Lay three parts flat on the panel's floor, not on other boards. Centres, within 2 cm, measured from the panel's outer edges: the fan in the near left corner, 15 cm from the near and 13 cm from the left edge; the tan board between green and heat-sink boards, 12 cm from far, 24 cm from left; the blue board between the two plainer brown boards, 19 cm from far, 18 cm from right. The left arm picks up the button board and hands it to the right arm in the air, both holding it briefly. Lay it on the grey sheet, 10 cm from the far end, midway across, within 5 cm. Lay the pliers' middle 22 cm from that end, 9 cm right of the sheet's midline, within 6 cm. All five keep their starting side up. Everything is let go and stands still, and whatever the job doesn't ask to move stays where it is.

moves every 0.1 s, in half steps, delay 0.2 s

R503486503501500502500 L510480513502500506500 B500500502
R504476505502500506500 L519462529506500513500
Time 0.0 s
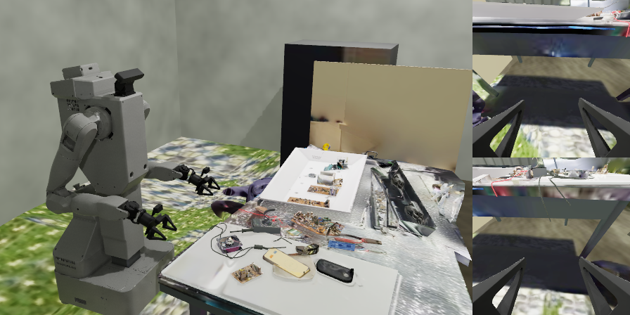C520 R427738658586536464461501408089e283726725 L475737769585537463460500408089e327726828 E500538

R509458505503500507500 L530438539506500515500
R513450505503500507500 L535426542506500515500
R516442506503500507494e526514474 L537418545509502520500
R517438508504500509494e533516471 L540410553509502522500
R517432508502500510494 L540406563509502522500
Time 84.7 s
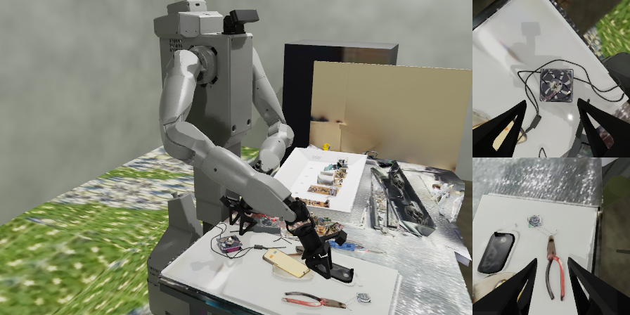C520 R568690517550585481465500406051e453606578 L498700600462591482462503593085e547644714 E500568

L498522514492494496500
L499516508492494496500
L498510504493496497500
L497510507494496499500
L500514507493496497500
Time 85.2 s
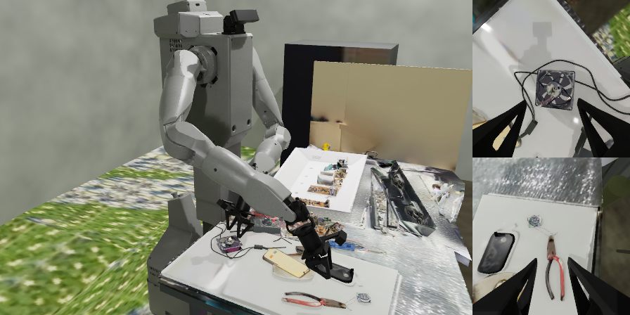C520 R568690517550585481465500406051e453606578 L495705602466589471459514590085e544649722 E500568

L500510507496496498500
L502506506
hold
L503498498
L504498499
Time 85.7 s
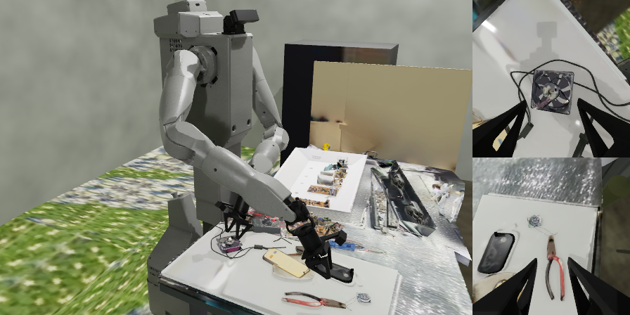C520 R568690517550585481465500406051e453606578 L494708603468589467457517589085e543651725 E500568

L504496499
L504496499
L503498498
L504498499
L504498499
L504498499
L504498499
L504496499
L504498499
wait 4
L497504500
L494512502
L488520504499502498500
L483524507
L482520505
L487512502
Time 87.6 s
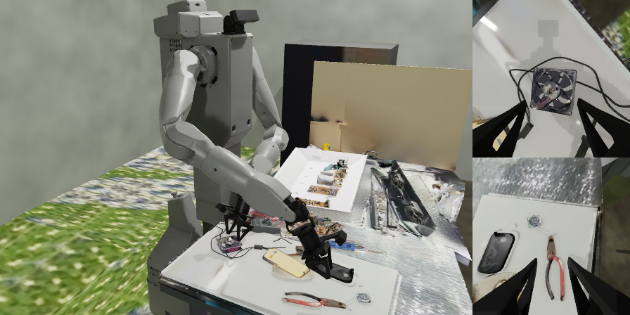C520 R568690517550585481465500406051e453606578 L495710603469589466457519588085e542651725 E500568

L491502491
L497498485
L500500478504504502500
L500500478508506504500
L499506484516508506500
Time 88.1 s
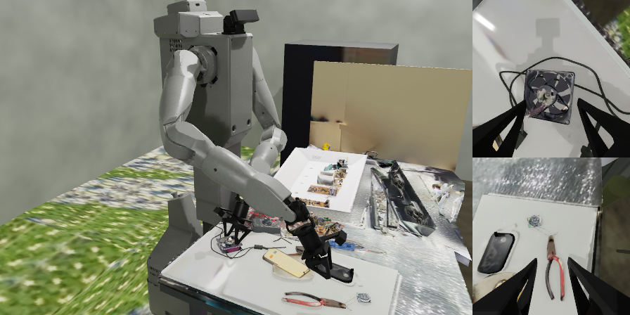C520 R568690517550585481465500406051e453606578 L493714603469589467458518589085e540651724 E500568

L494512492523510508500
L495512493519510506500
L496516501515506504500
L495518513511504502500
L492504510
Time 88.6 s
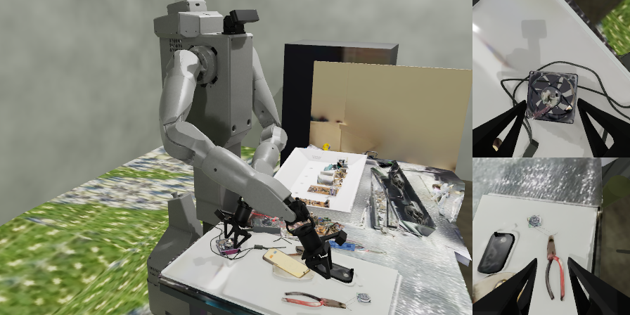C520 R568690517550585481465500406051e453606578 L493714598463591480464506593085e539647713 E500568

L491496504501502502460
L494494502500500503460e509494499
L494496502500500503460e509494499
L497494500500500500460
L502496499500500500460
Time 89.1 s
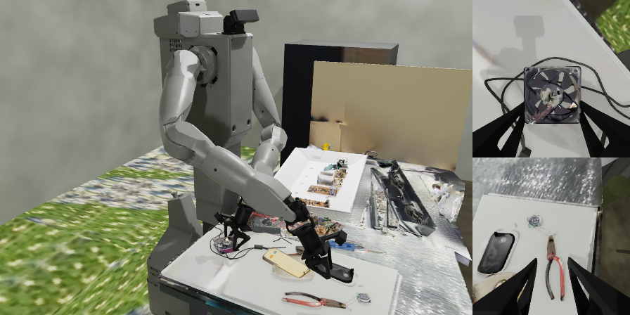C520 R568690517550585481465500406051e453606578 L492717600462591484464502593078e539646712 E500568

L502478499
L500462500
L500444500
L498436497
L499446496
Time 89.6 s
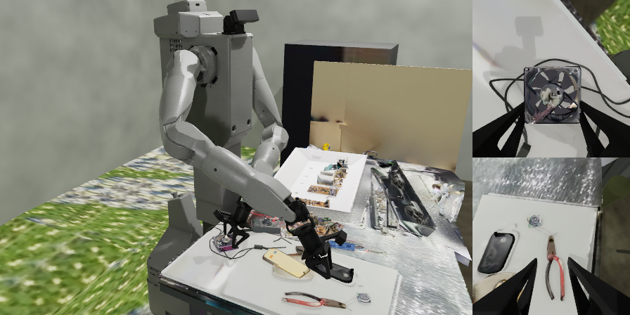C520 R568690517550585481465500406051e453606578 L492713601462591484465502594078e541646713 E500568

L500460497
L500480500
L500490503
L498494501
L498494501
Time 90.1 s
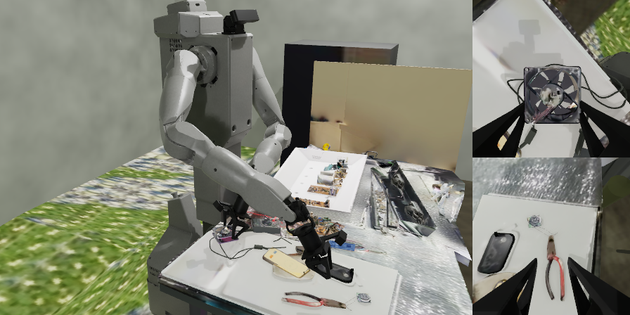C520 R568690517550585481465500406051e453606578 L492704600462591484465502594078e544644712 E500568

L498494501
L498494501
L497494500
L497494500
L499496498
L499496498
L499496498
L500496500
L500496500
hold
L499496498
L497496500
hold
L512484521500494500490
L524472542500488500490
L535472561500482500490
L542484571503480500490
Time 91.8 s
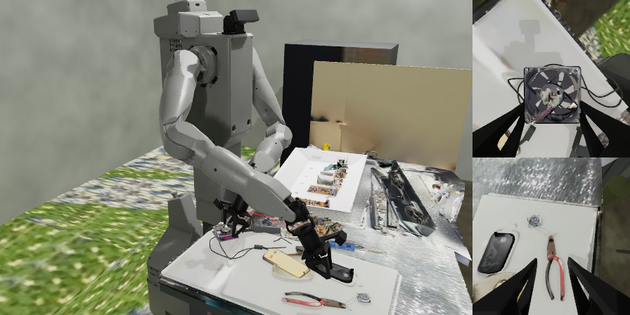C520 R568690517550585481465500406051e453606578 L492701602462591482463502593078e546645715 E500568

L536488570503482500490
L534488566500482500490
L536488565499480498490e502522587
L536492570500480500490e494524592
L517502552501488502490
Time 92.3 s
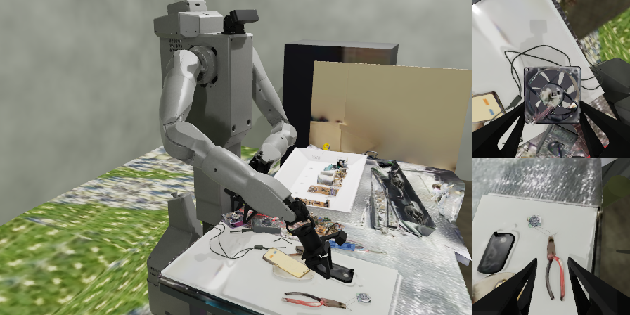C520 R568690517550585481465500406051e453606578 L502696617465591477448502585078e553649732 E500568

L516506555501488502490
L530504557502482499490
L532498568500480500490
L525508553502486499490e472516568
Re504488495 L526510555502486499490e462518571
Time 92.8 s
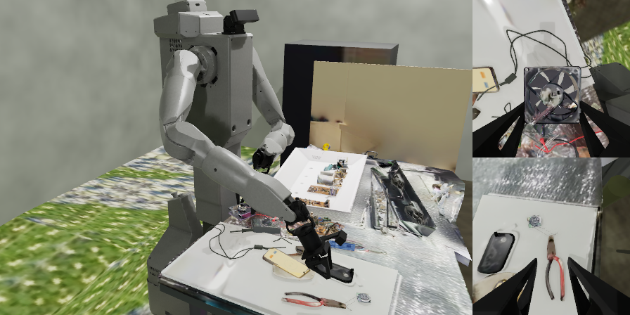C520 R568690517550585481465500406051e453606578 L509694629469591471436502577078e552653749 E500568

Re504488495 L520504560501482502490
R500494497 L518500571501480504490
R504490495 L522510556501486502490
R502494496 L528510554502486499490
R500494497 L530502560500482500490e435510572
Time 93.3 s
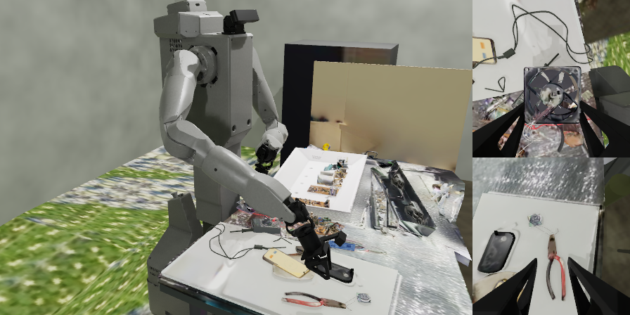C520 R568691518549585482465500406051e453605577 L517694642473591467425502566078e546656767 E500568

R502496499 L525498568498480501490e419510583
R502496499 L505508560502486503490e431508562
R502496499 L511512565504486502490e438500565
R502496499 L517506566501482502490
R502494499 L528500568500480500490
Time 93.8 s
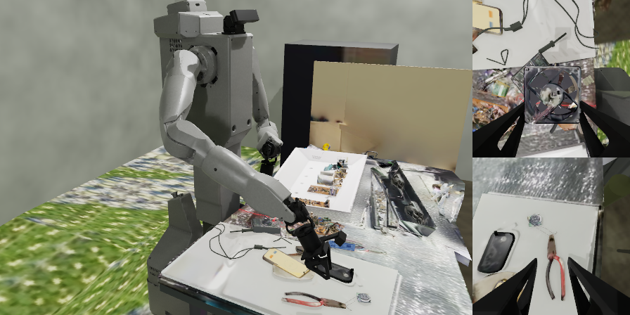C520 R568691517549585482465500406051e453605577 L525695655478591464416502555078e535657782 E500568

R502496499 L518504553502488499490
R502496499 L515506553501488502490e434494546
R502496499 L526500558500482500490e416494547
R502496499 L528498568498476501490e400488555
R502496499 L507504559501484504490e417490541
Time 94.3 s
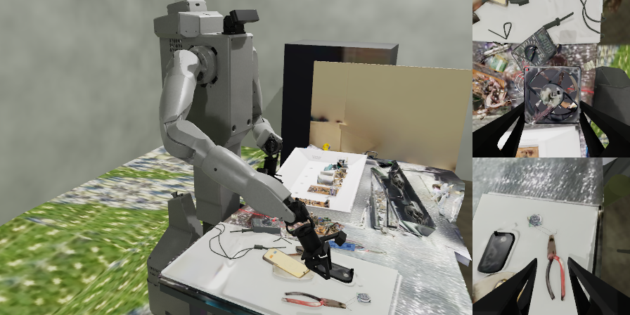C520 R568691517550585482465500406051e453605577 L533695667484591462410502543078e525656795 E500568

R507498517501500502500 L508506560501484504490e420486539
R511500534 L518502561500482503490
R514502549502498503500 L523500564500480500490
R509502538e499494498 L510502546501488502490e428488516
R508510546503498505508 L512502548501488502490e417488507
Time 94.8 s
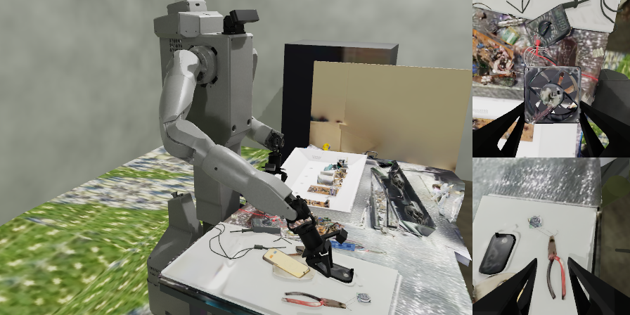C520 R570689519549585480465499407051e453605577 L541695681490591459404502527078e507653804 E500568

R511508558502498506508 L517500549498482501490
R522502570503498505505 L518498558498480504490
R517504556 L510502546501488502490e433484503
R516510557503498505505 L518502546500486500490e425486491
R514514569503498508505 L519496545497482502490
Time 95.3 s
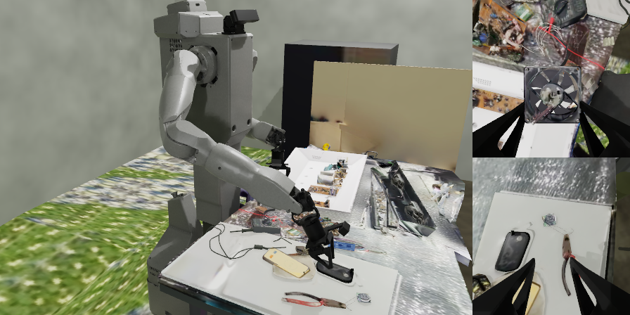C520 R574689531547587482466500406058e453606577 L548695695496591459401502514078e492650809 E500568

R518512582505498507500 L518498558498480504490
R521508568 L516502547502486499490e443486488
R519510565502496503505 L519500545500486500490e438490477
R515510567502498506505e512502504 L519498545497482502490
R518508578503498508500e517502503 L522498556498480504490
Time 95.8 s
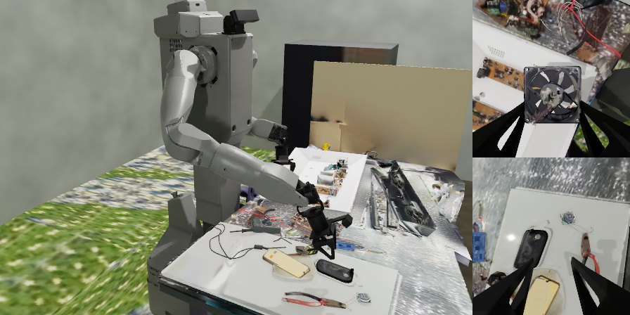C520 R578690545544588484466500406063e454608579 L556695709503591459400503499078e479646809 E500568

R516506562503496505500 L518502546502486499490
R526498562504496502500 L520500542500486500490e456494472
R524500566 L524496549498484501490e451496461
R522504577502498506500 L531498559498478501490
R517506566503498505500e521496502 L516500540500486500490
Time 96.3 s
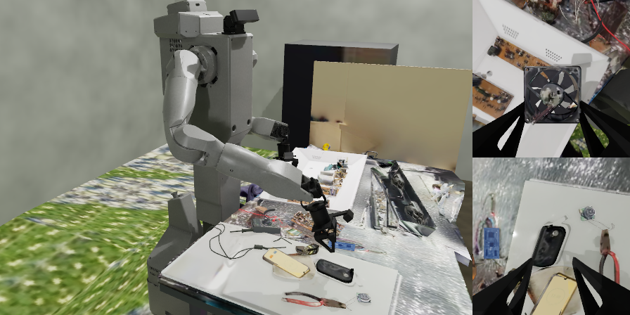C520 R582692558540590485467499406067e458610580 L562695720507591458401501486078e470645805 E500568

R518512571505496504508e526494502 L517502542500486500490
R520506567503498505508 L527500552500482500490e475498471
R531490566501498504505 L532502563500480500490e476500466
R526494558 L519504541500486503490
R523502567 L516502537500486503490
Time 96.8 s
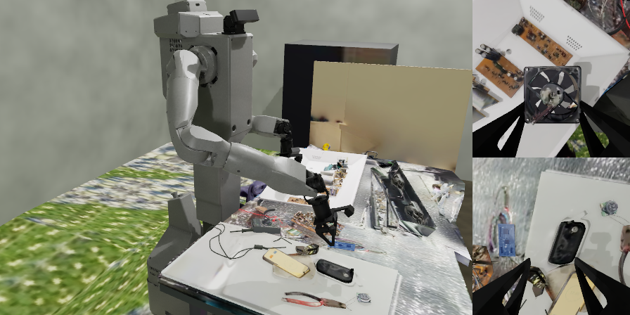C520 R584694571536592486467499406073e462611581 L569694732514590459404502472078e464644800 E500568

R519508565502498503500e531496505 L526498548498482501490
R519512572503498505500e536494506 L539498566500478500490
R516506555 L524502542500486500490
R529498545 L521502537498486501490
R525506546501500502500 L529500548498482501490
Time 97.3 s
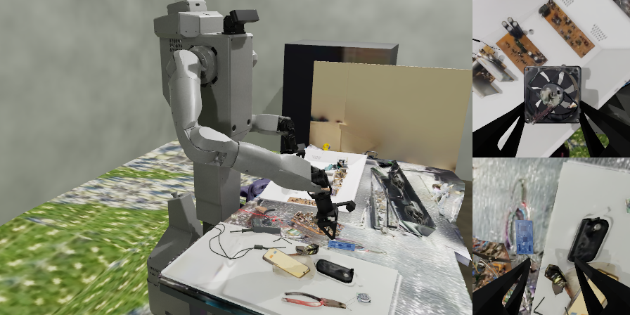C520 R589696587532594489468500405074e469612584 L577695748520591463410502456078e462645796 E500568

R521518554e538500513 L539500563500478500490
R516514547e532490504 L525502543502486499490
R515512536 L524500537500486500490
R522504524 L530498550498482501490
R518512526 L537500560498478501490
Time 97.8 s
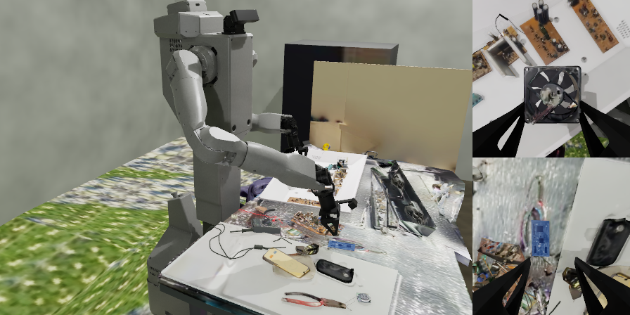C520 R594699598531594490469500405074e475613586 L584695760525591466417502445078e464647795 E500568

R511514526 L525500543500486500490
R509510523e520488501 L524502537500488500490
R503512518e518484497 L530500550500484500490
R502508510 L539500563500478500490
R512492504 L526500545500484500490e517512483
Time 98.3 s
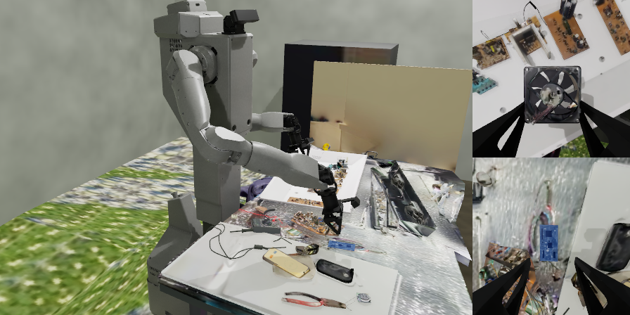C520 R597701602532594490468500405074e479613588 L591695771529591469425501434078e467649793 E500568

R509496506 L526500538499486498490
R503500508 L532498549499484498490
R499500506 L536504558498480501490
R499500506 L526502545501484502490
R498500504e505490497 L529500541500486500490
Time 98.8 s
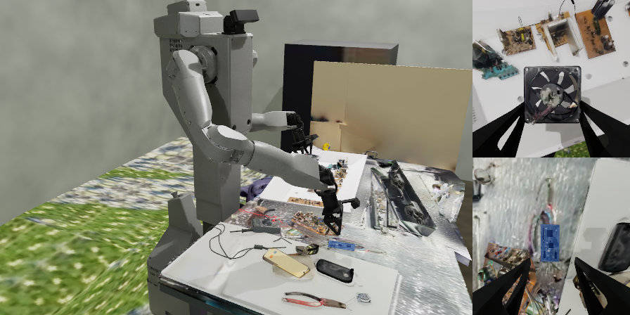C520 R598702602532594489468500405074e481612588 L599695785534590474437501423078e473652791 E500568

Re505488497 L534498552500484500490
L540504565500480500490e545516484
R504496502 L530500547502488499490e533514482
L531506537499490498490
R499502506 L533512540497490500490
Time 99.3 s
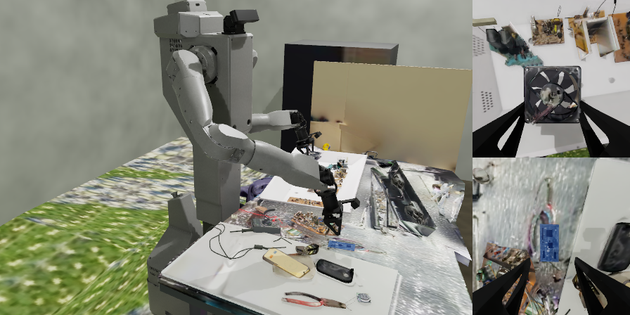C520 R597702602532594489468499405074e481611587 L605696798536591478448500415078e479654790 E500568

R499500506 L533520555500486500490
R499500506 L528506547502490499490
R499500506 L525506532502494499490e535510483
R498500504 L522510528e537510479
R498500504 L523514523500496500490
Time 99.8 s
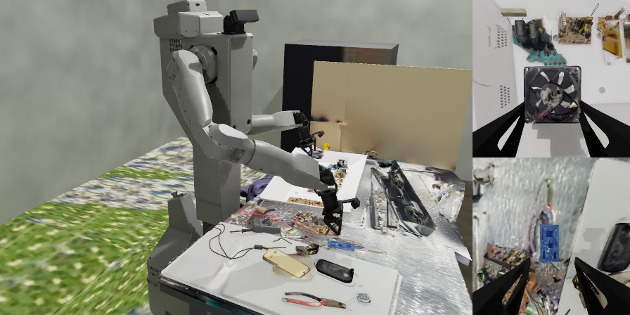C520 R598702602532594489468499405074e481611587 L612699811539591483458501409078e488657788 E500568

L515512519
L510510518500496500490
L510502518e520504483
L511502512e521506478
L512504506
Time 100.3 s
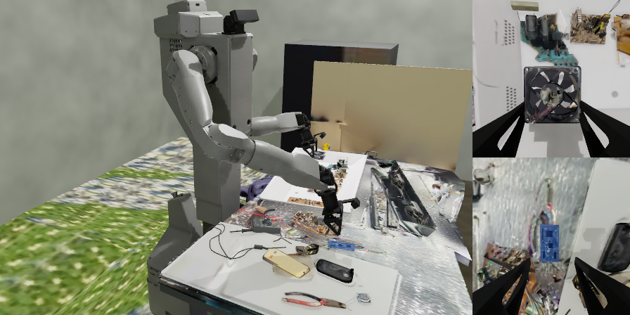C520 R598702602532594489468500405074e481611587 L616702816539591484461501408078e494659786 E500568

L506508505498498501490
L504508509
L504506509e517504483
L503502505e515504482
L506498498
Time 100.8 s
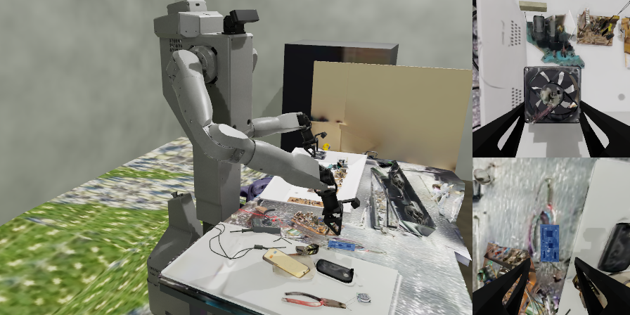C520 R598702602532594489468500405074e481611587 L618703819539591484462500408078e497660783 E500568

L501500494
L498502497
L498502497
L496502498
hold
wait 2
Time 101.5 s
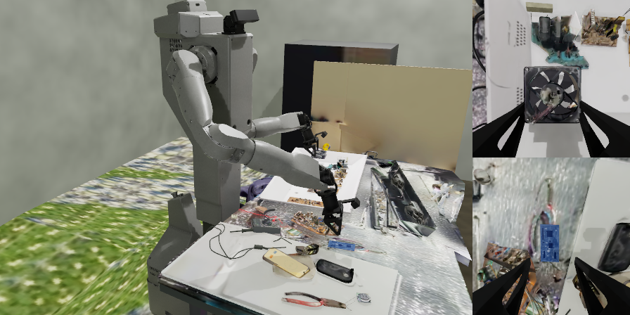C520 R598702602532594489468500405074e481611587 L619702820540591485463502407078e499660782 E500568

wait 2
R510516498 L492514499
R522534497 L483532500
R533552494498500501496 L477546499
R536560499 L474552498
R529558504 L486540500
R519550503e525530539 L496528501
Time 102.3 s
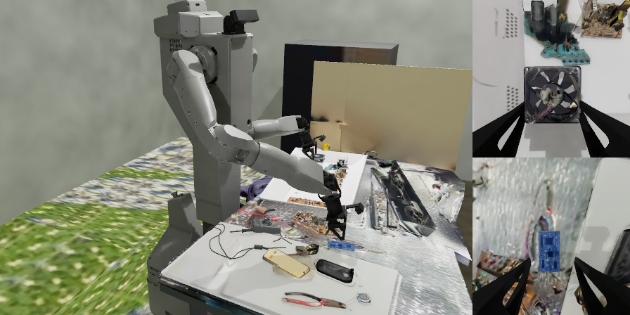C520 R602708600532594489468500405072e486613591 L616709819539591485461501408078e497661779 E500568

R511536502e513526530 L501516502
R503532505 L507506503
R498522501 L506500501
R502514499 L505496504
R503506500500500500493 L503496505500498500514
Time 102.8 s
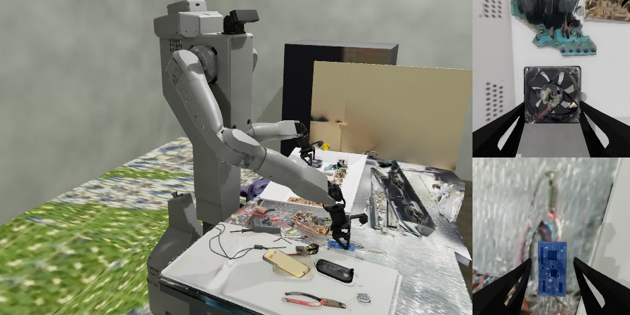C520 R606718601532594489468500405070e492618598 L614716818539591484461500408078e496661777 E500568

R502502499499500498493 L502496503500498500512
R500500500499500498486 L502496503502498499511
R497502500498500501486 L504496502
R497502500498500501486 L504496502
R497502500500500500486 L502494503
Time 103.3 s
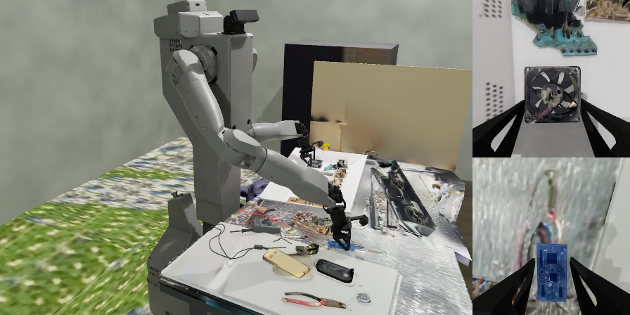C520 R607719600533594489468500405055e493619599 L614716818539591484461501408088e497661777 E500568

R497502500500500500486 L502496503
R497502500498500501486 L502496503
R497502500498500501493 L502496503
R496502501498500501493 L502496503
R497484500500500500493 L502482503
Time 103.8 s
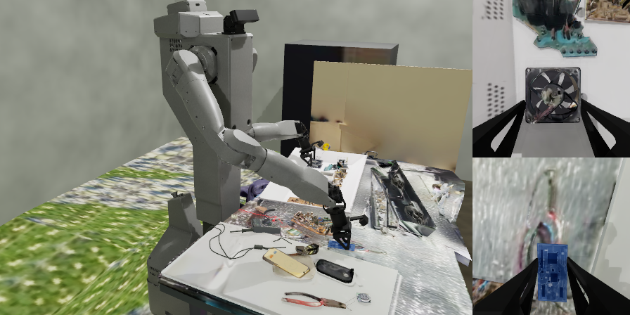C520 R607719600533594489468500405047e492619598 L614716818539591485461501408088e497661777 E500568

R497468500 L502466503
R497450500 L500444503
R498440490 L495434506
R502446486 L492424510
R505460487 L495426511
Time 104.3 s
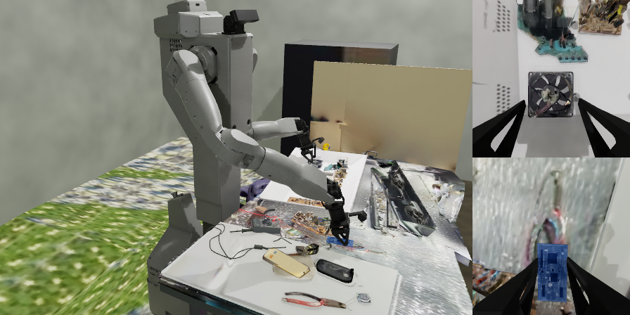C520 R606714603532594490469501405047e491618597 L614709817540590484462500408088e496661778 E500568

R501478492 L494438509
R498488497 L494452509
R498494497 L493462507e506500498
R498498494 L495468506e510502490
R498498494e507488495 L500472503
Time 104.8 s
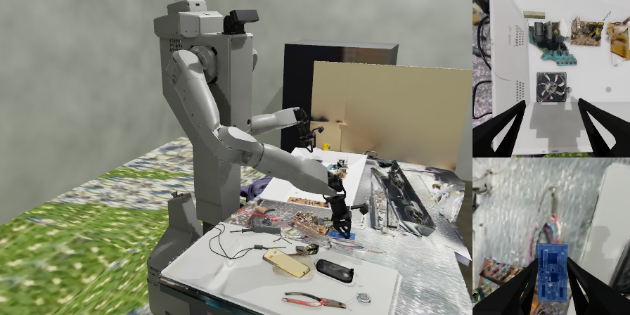C520 R606707602533594490468501405047e489615594 L613694819539591484462501408088e494659783 E500568

R499498496e507488495 L499478496
R503492493 L498486497
R506490491 L497486500e509500491
R504492492 L496486501e508502490
R503494493 L500482497
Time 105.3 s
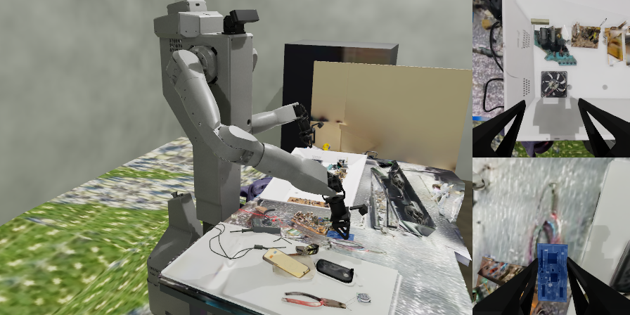C520 R606708602532594490469500405047e490614593 L612688820540591485462501407088e495660783 E500568

R504492495 L499484498
R503494493 L498490501
R502494496 L498496504
R502494496 L497500502
R502494496 L497500502
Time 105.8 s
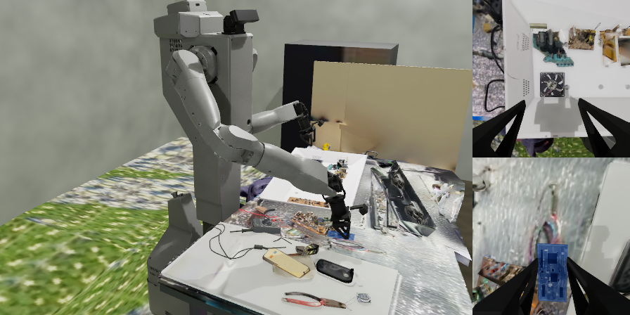C520 R606708602532594490469500405047e490614593 L612686819540590485462501408088e496660782 E500568

R501496494 L497500502
R501496494 L498498504
R501496494 L497498502
R502496496
R502496496
R502494499
R502496499
R500496497
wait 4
R499486523
R499476547
R498472574
R497476583
R494482579
R493490581
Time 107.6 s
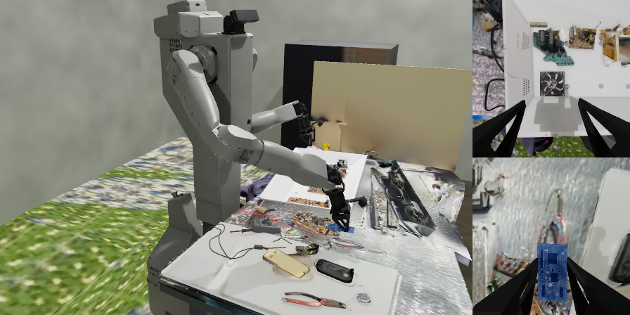C520 R606702608533594488467499406047e489614593 L612686819540591485462501408088e495660782 E500568

R494492582
R496494588
R496498593
R495500594e523510523
R494502592e524510524
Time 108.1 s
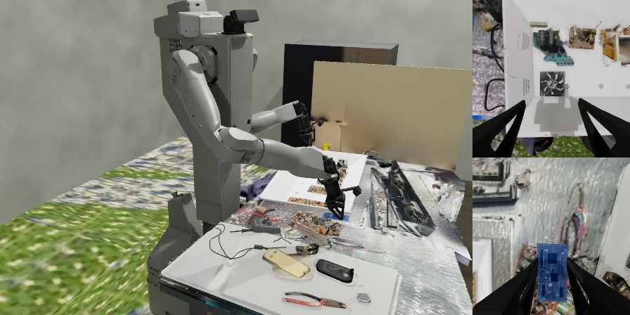C520 R605699625533594488467499406047e490616595 L612686819540591485462501408088e495660782 E500568

R496502561
R501498560501500502490
R496500568
R496500581
R496504571
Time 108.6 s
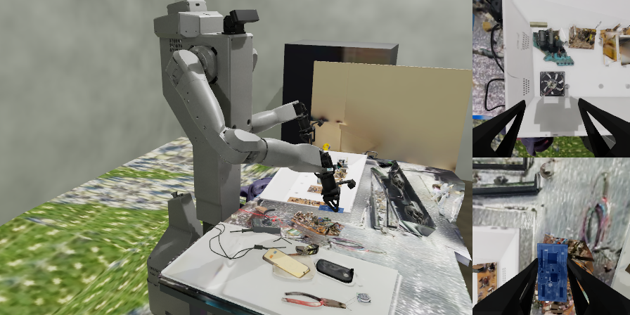C520 R605699641532594487467499406047e494619600 L612686819540591485462501408088e495660782 E500568

R494504572e521502520
R494502572e541476510
R493500578
R511484554
R518474558
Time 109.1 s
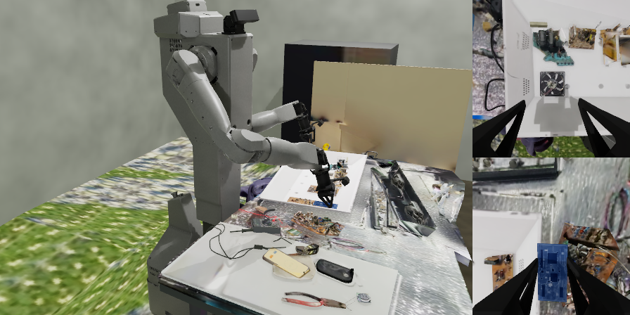C520 R602702655530595489466500406047e499620604 L612686819540591485462501408088e495660782 E500568

R507488566
R497498576
R505490560
R506488564500498497490
R501494565
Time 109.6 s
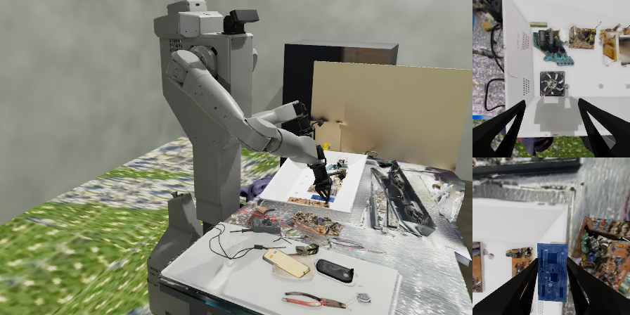C520 R602701671531594489467500406047e512610607 L612686819540591485462501408088e495660782 E500568

R498498574
R505492563
R500498563e514494551 Le501462484
R494506565e505496567 Le501442477
R490508577e504494583 L502496499e502428474
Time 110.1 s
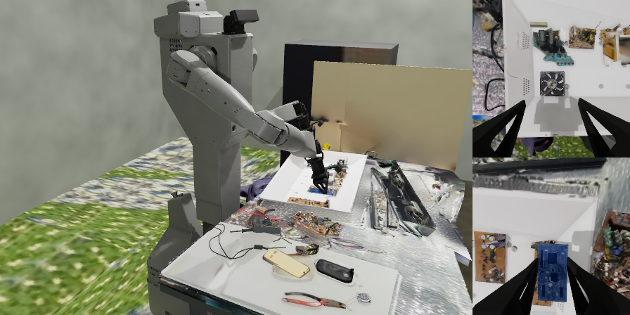C520 R603699686533594490467501405047e521607615 L612686820540591485462501408088e495659782 E500568

R485502569e501492565 L501492494e502442482
R485504569e499492569 L503490493e503440483
R490510558 L502488496
R492512552 L501490494
R490512548 L504494495
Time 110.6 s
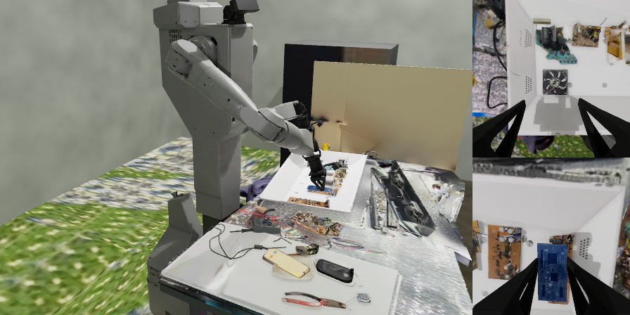C520 R603702699533594489467500406047e522608628 L612686822539591486463502407088e495650779 E500568

R493516542 L504496495
R493518532 L504498495
R494518523 L504498495
R493514522 L504498495
R495512521 L504498495
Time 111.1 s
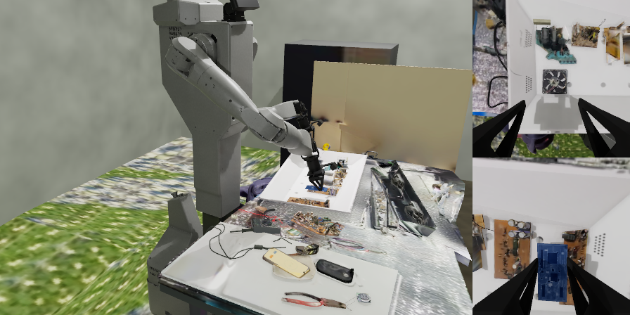C520 R602705706532594489467500406047e522610635 L612685821539591486463502407088e495648778 E500568

R495508518 L504498495
R495510513 L502498496
R495514511
R496514508
R494508509e488516511
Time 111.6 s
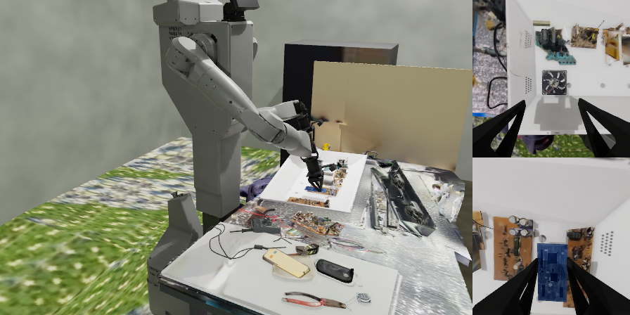C520 R602708708532594488466500406047e522612638 L612685821540591486463502407088e495648778 E500568

R495502511e490512510
R491504508
R491504504
R492502503
R494502502
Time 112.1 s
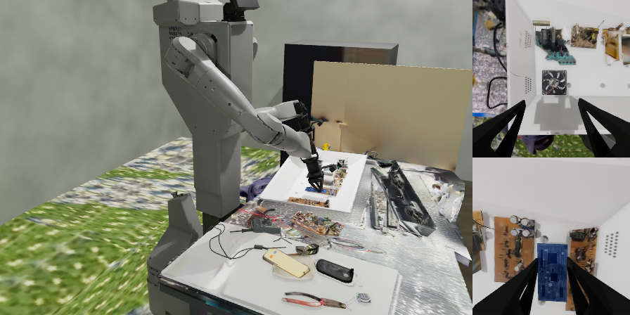C520 R602709709533594489466501406047e521614640 L612685821540591486463502407088e495648778 E500568

R494504502
R494504502
R492502503
R493502505
R495502503
R497502502
R495500503
R493500505
R495502503
R496502501
R495500503
R495500503
R497502502
R497502502
R495502503
R493500505
R495500503
R497500502
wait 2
R500514503
R503528500
R504536499e470540533
R503532505e461548539
R494534509
R483536507
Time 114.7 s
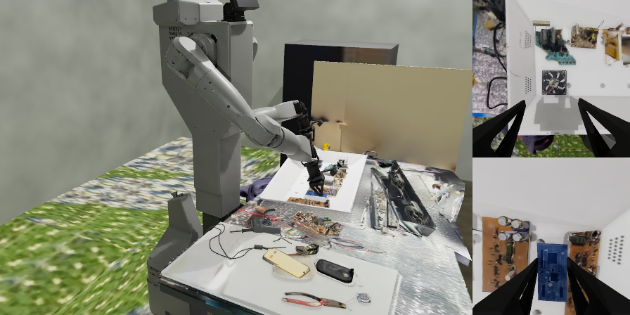C520 R604713708533593488467500406047e518617643 L612685821540591486463502407088e495648778 E500568

R495518503e474528525
R502510503e469532526
R489512505501504502514
R481514504501502504511
R494504499501500502508
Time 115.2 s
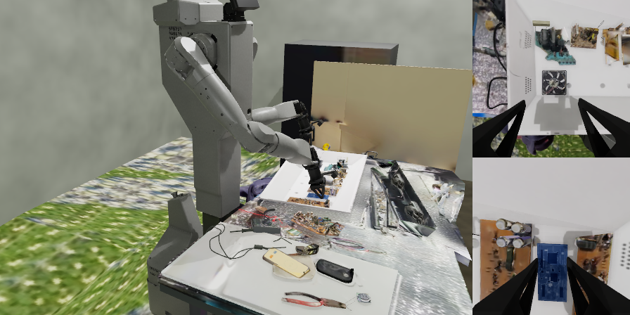C520 R605717709534593489467501406048e512625648 L612685821540591486463502407088e495648778 E500568

R497504502
R497504502
R497504502
R497486502
R497470502
R497442500501500502518e562424445
R500422497500502500518e596384431
